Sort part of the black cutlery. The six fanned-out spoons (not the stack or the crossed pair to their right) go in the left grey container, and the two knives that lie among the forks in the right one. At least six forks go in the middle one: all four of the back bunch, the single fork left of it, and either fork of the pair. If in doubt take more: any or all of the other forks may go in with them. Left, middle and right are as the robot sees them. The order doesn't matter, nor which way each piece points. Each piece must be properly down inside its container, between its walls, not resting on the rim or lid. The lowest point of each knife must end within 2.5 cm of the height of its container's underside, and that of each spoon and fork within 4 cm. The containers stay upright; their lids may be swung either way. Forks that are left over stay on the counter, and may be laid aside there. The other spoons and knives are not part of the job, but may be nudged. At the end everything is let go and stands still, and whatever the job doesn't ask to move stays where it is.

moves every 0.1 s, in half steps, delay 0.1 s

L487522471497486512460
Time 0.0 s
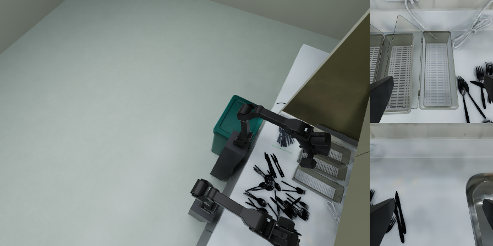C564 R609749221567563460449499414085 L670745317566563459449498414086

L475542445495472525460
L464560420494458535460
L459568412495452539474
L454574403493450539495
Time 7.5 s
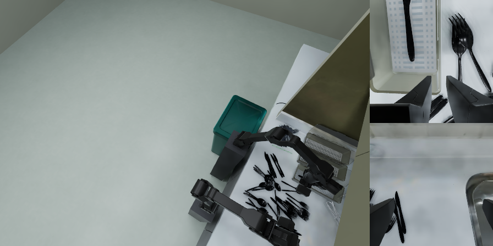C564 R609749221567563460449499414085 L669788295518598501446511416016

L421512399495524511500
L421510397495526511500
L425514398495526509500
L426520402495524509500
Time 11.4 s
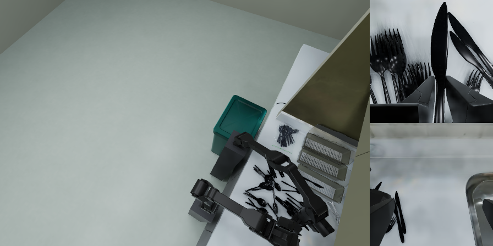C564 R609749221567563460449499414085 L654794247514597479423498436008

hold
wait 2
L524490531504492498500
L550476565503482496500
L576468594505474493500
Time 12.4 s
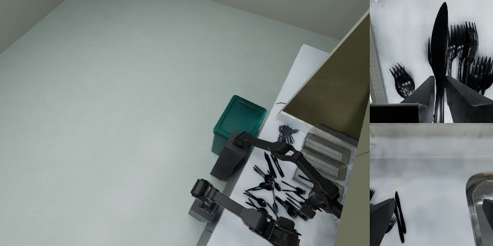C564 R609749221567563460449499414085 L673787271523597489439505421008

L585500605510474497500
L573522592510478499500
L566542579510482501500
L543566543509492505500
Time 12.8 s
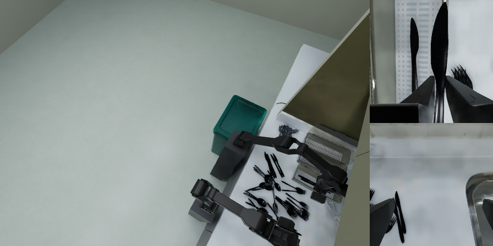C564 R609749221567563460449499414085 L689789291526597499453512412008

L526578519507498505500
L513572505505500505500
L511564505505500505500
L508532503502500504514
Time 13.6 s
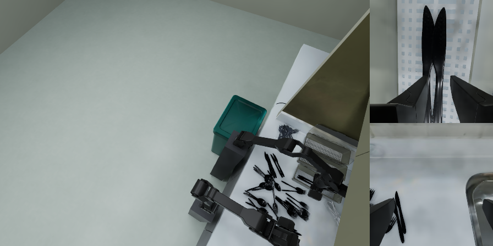C564 R609749221567563460449499414085 L695806296521598505455514412021

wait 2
L494464499
L488430497
L502400516487504493540
L519396538479506492540
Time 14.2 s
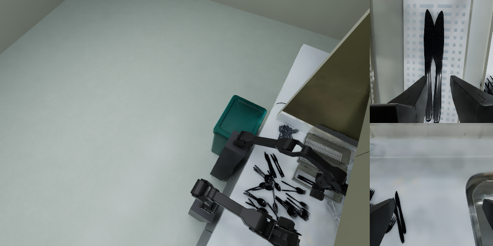C564 R609749221567563460449499414085 L694797296522598504454514412028

L541394556472508487540
L547396559470512485527
L550424567476510487513
L551450570483506490500
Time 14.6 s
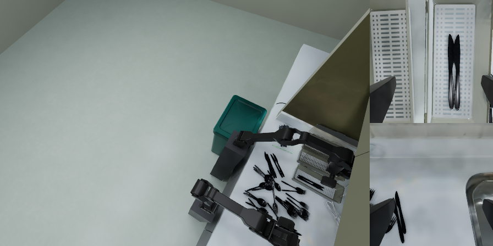C564 R609749221567563460449499414085 L702776307529594484450501414083

L540496562491502495500
L532526551496502497500
L515560526
L505574509500500502500
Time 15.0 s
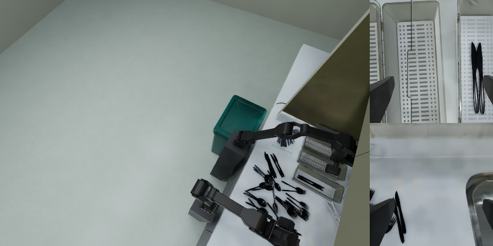C564 R609749221567563460449499414085 L710777318532592478449497414085

L500572500502500504500
L500562500
L493518489
L483480476
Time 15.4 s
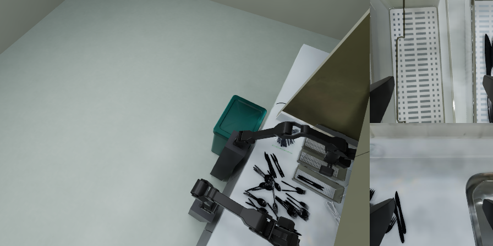C564 R609749221567563460449499414085 L710789319531593478448497414085

L482454468
L482456468
L478460464
L475460459
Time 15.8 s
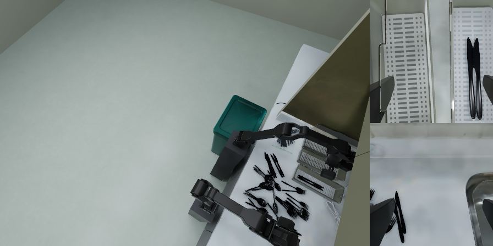C564 R609749221567563460449499414085 L706782313531593478448498414085

L470468449
L465476444
L460492436
L458506433
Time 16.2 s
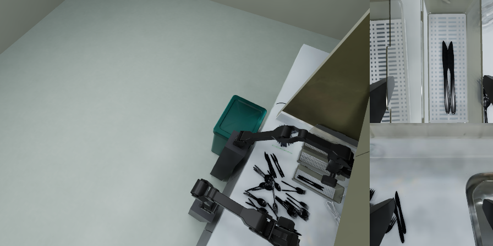C564 R609749221567563460449499414085 L700776302531593479448498415085

L458524433
L458538433
L467536443
L475530457
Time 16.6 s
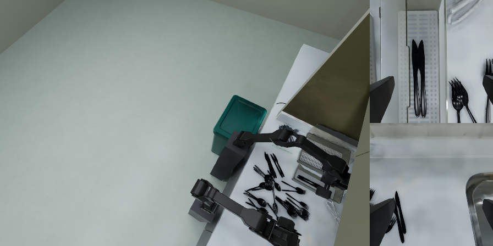C564 R609749221567563460449499414085 L691781289531593479448498415085

L487518479
L495506495
hold
hold
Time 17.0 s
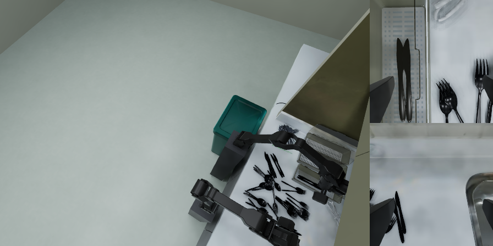C564 R609749221567563460449499414085 L689784285532593479448498415085

hold
hold
hold
hold
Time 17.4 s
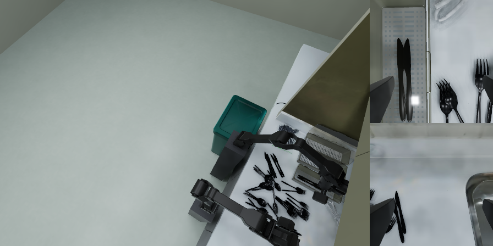C564 R609749221567563460449499414085 L689784285532593479448498415085

hold
hold
hold
hold
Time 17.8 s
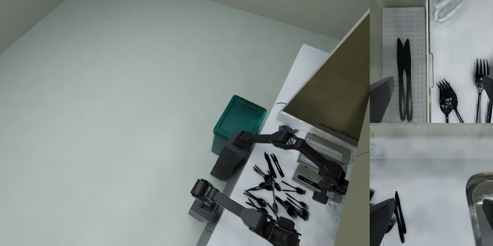C564 R609749221567563460449499414085 L689784285532593479448498415085

L457512497503494512470
L417524494509486521470
L384538490513480525485
L376542491513478527507
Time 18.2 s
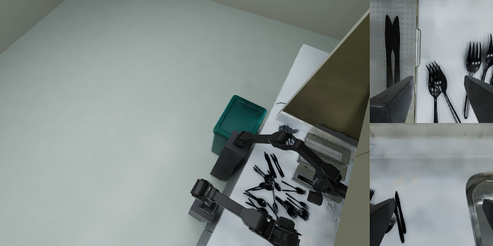C564 R609749221567563460449499414085 L678787284524596485454498411052

L402556491511484521500
L433568492508488515500
L473560495503494508500
L496546497
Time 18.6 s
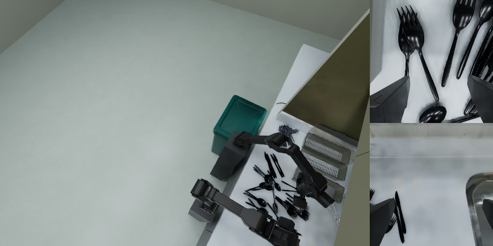C564 R609749221567563460449499414085 L661798283514599494464500407055

L504530498
L502524498
L500510500
L500502500
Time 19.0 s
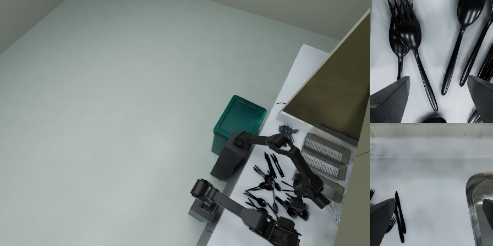C564 R609749221567563460449499414085 L661804283513599494465499406055

hold
hold
L504506502500504500500
L509514505500508500500
L506520503500506500500
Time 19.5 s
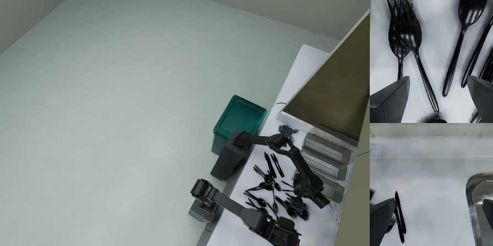C564 R609749221567563460449499414085 L662805283513599494463499407055

L504522502
L502520498
L502522498
L502518500
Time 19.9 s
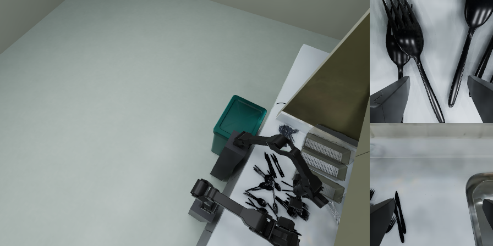C564 R609749221567563460449499414085 L663809283513599494461499408055

L500514500
L498508500500502500494
L500506500500500500494
L500502500500500500488
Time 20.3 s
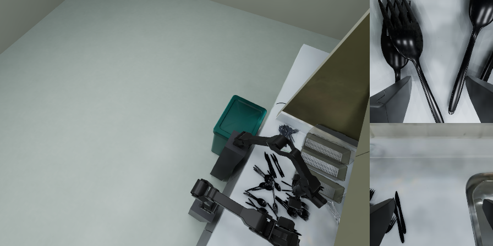C564 R609749221567563460449499414085 L663812284513599494461499408049

L500500500500500500488
L500500500500500500488
L498500498500500502488
L500500500500500500488
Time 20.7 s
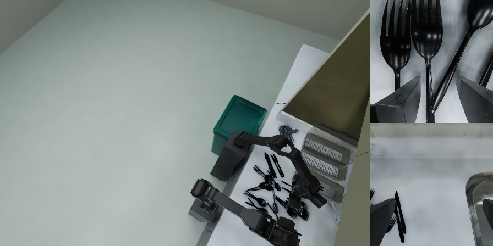C564 R609749221567563460449499414085 L663812284513599494461500408026

L500500500500500500489
L500502500500500500488
L500500500500500500493
L500500500500500500495
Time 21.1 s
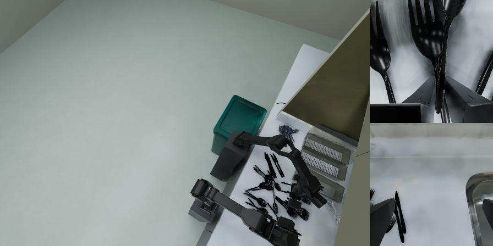C564 R609749221567563460449499414085 L663812283513599494461499408007

L500500500500500500495
L500474500500500500495
L500448498500500500495
L502430498498500500495
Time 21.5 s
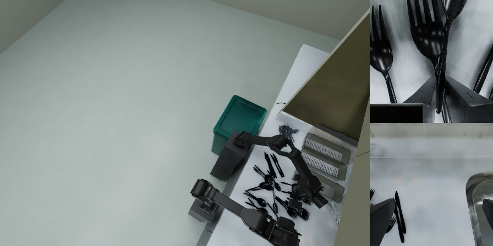C564 R609749221567563460449499414085 L663809283513599494461499408006

L500426500500502500504
L500434498
L500444500
L500470500
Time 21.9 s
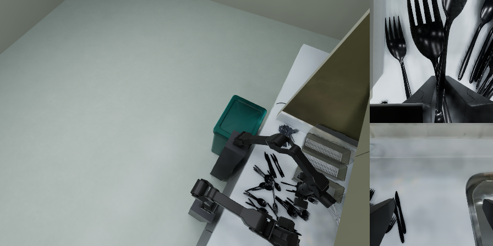C564 R609749221567563460449499414085 L663796283512599494461499408006

L500490500
hold
hold
L528490531504500498500
L555478560507500495500
